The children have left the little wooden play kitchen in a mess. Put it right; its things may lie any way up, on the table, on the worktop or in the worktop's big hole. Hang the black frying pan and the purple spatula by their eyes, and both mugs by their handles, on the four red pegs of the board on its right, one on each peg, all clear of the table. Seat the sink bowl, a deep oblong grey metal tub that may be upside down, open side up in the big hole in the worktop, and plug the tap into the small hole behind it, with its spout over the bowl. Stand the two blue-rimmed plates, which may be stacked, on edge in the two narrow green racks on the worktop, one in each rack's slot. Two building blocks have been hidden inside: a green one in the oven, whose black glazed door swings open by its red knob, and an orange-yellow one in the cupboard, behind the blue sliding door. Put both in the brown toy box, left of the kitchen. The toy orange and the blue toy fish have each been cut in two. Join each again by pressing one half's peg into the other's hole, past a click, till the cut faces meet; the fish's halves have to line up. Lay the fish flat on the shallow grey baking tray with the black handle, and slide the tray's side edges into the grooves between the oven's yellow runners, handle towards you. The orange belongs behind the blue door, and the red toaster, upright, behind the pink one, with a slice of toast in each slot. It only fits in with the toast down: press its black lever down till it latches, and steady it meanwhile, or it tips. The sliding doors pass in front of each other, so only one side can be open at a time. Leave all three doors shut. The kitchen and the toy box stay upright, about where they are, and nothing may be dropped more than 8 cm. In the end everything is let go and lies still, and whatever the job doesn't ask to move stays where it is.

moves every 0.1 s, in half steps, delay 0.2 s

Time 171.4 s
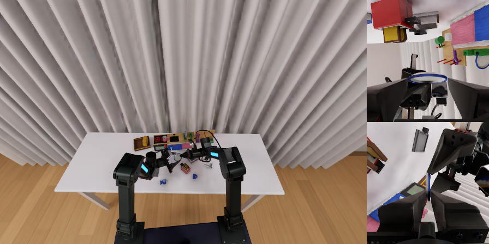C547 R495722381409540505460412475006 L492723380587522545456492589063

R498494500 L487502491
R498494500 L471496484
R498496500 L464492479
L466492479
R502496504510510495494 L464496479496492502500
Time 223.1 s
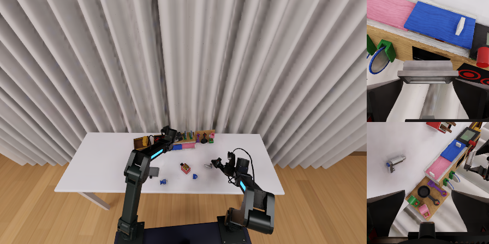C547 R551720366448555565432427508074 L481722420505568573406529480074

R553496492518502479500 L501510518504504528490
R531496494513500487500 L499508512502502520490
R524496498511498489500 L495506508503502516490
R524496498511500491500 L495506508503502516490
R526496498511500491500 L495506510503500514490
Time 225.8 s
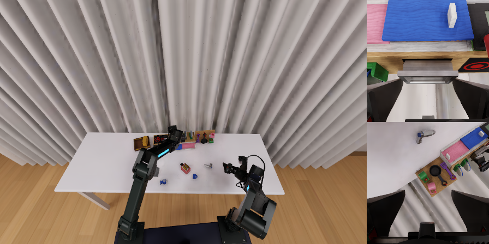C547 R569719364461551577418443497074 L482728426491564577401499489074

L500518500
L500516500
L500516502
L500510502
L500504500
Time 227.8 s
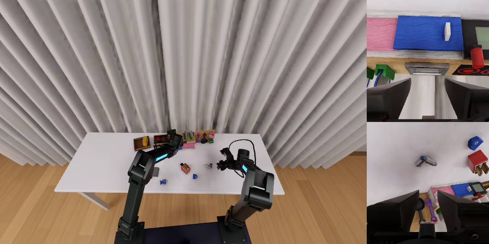C547 R558729371453577543414471459028 L483726415495562578401505490043

R480530502486468477500 L498480456512506473500
R480530502486466477500 L498480454512506473500
R480530502486466477500 L498482452512506475500
R480530502486468475500 L496484450510506475500
R480530500486468475500 L494484449510506473500
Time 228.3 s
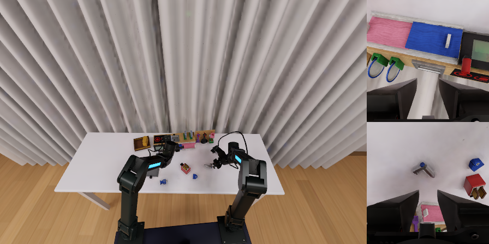C547 R552735375460588525423482439028 L482722403510556582403525495031

R482528501486468475500 L492484449510506473500
R484528501484468477500 L494484449512506473500
R484528501484468477500 L494484447512506473500
R482528499484468475500 L494484447512506475500
R491520493487478483500 L498486470507504483500
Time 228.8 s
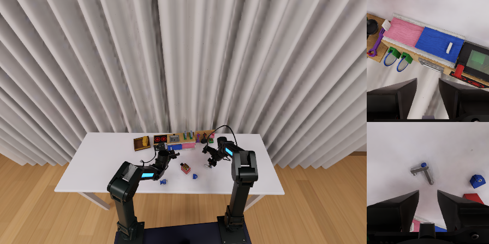C547 R547740379473596509438490422028 L480720390524547585410544501031

R493518493489480485500 L498486474507504485500
R494518496489482485500 L496488470507504485500
R490520495487480485500 L495490465507504485500
R497514490489488491500 L498490480505504488500
R501512490491490491500 L499490484505502490500
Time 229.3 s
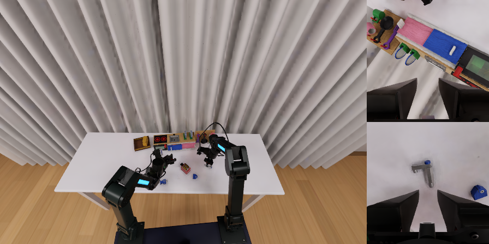C547 R543744381486599500452493412028 L478719381532538587417555506031

R499512492491490491500 L499492484505502492500
R495512492491488491500 L499494482505502492500
R497512490491490491500 L499492484505504492500
R499512490491490491500 L499492484503504492500
R499512490491490491500 L499492482503504492500
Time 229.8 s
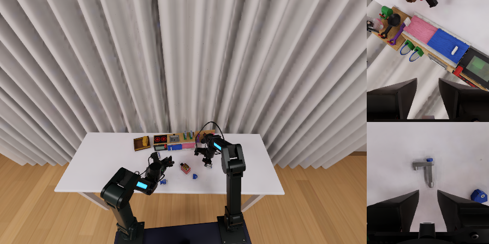C547 R542746382492600496459493409028 L477717377535533588421560508031

R499510490491492493500 L499494484503502492500
R503508488492496495500 L499496492
R505508486494498498500 L500496498
R505506486494498498500
R505506488
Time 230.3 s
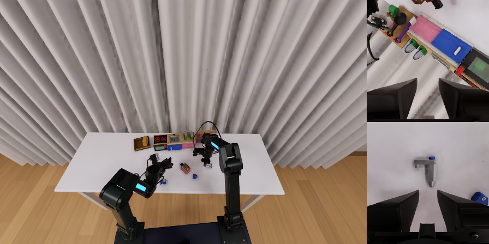C547 R541747382496600494464493407028 L477716374537530588424564510031

R503504490
R503504492
R502502494
hold
hold
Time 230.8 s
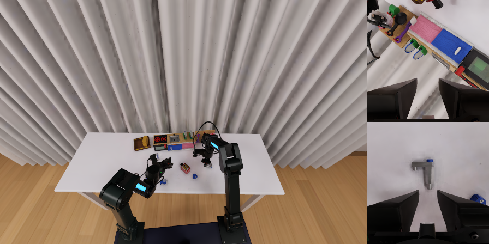C547 R541747381497600492464491407028 L477716374537530588424564510031

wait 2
R500514498
R500528496
R498536498
R498534500
R498524502
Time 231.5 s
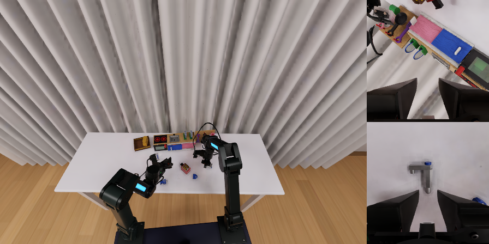C547 R541751380497600490465490407028 L477716374538530588424564510030

R498516500
R498508502502500500491
R498504502500500500491
R498502502500500500494
hold
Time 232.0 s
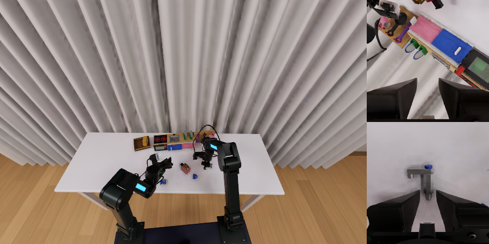C547 R541755380497600491465490407022 L477716374538530588424564510030

hold
hold
R498500500500500500481
R500500500500500500481
R500500500500500500486
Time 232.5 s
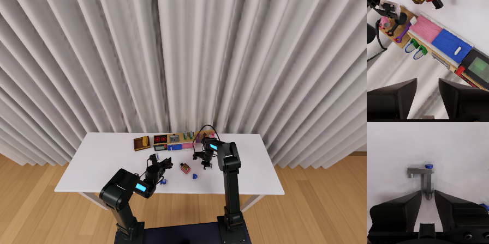C547 R541755380497600491465490407017 L477716374538530588424564511030

R500500500500500500486
R500500500500500500486
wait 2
R500482498
R500464498
R500452500
R500450502
R500468498
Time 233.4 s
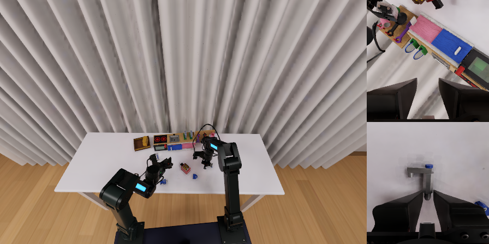C547 R541751380497600491465490407014 L477716374538530588424564511030

R500486498
R500496500
hold
hold
R488494499494514504490 L502500500
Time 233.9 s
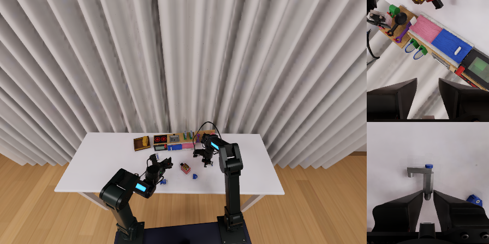C547 R541747380497600491465490407014 L477716374538530588424564511030

R478490500487528507490 L506498500
R470488498483538509490 L508498501
R468490493481540509490 L508498503
R466490493479540508490 L506500502
R466490495479540510490 L506500502
R468488495479540510490 L506500502
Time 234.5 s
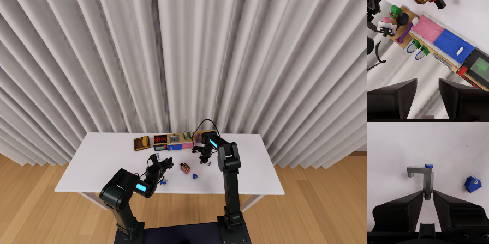C547 R536744381491598483446481418014 L478716374538530588424564511030

R468488495481540509490 L506500502
R468488495481542509490 L506500502
R468488497479542508490 L506500502
R466488497479540508490 L506500502
R468488497479540508490 L506500502
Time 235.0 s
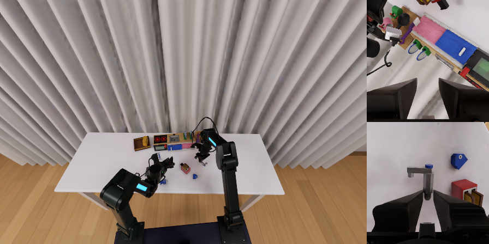C547 R529742381478594475425467442014 L480715375538530587424564512030

R468488497481540509490 L506500502
R468488497481540511490 L506500502
R468488499481540511490 L506500504
R468488501479540508490 L506500502
R468488503479540508490 L506500502
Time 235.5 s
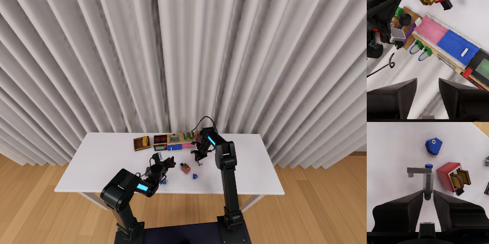C547 R522739381464589471414456473014 L482715375538530588424564512030

R468488501481540509490 L506502502
R468488501481540509490 L504504502
R467486505483540509490 L504506502
R465482507483540509490 L504506502
R465484507483540509490 L506504504
